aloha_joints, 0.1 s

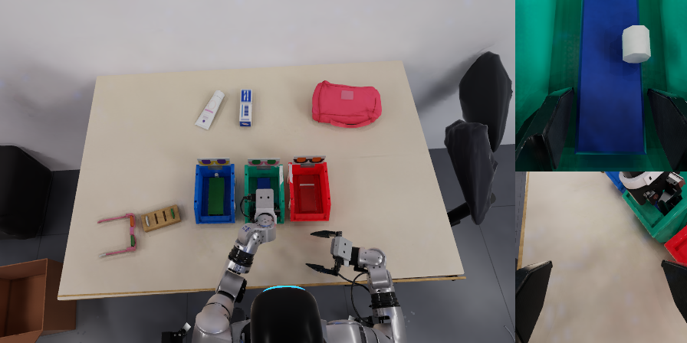R joints -6 -47 -3 -6 29 4 74, 224 -114 70, 21 93 -30, 98 -22 2, 82. L joints -49 -4 -11 11 -50 61 60, 371 18 24, 69 1 -73, 1 -100 0, 54. Camera 33 38 1035, 41 0 -91, 0 -100 0
[-0.861, -0.074, -0.200, 0.186, -0.866, 1.057, 1.049, 0.67, -0.101, -0.824, -0.044, -0.108, 0.498, 0.066, 1.287, 1.00]

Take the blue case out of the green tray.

[-0.884, -0.060, -0.219, 0.252, -0.837, 1.013, 1.000, 0.66, -0.101, -0.824, -0.044, -0.108, 0.498, 0.066, 1.287, 1.00]
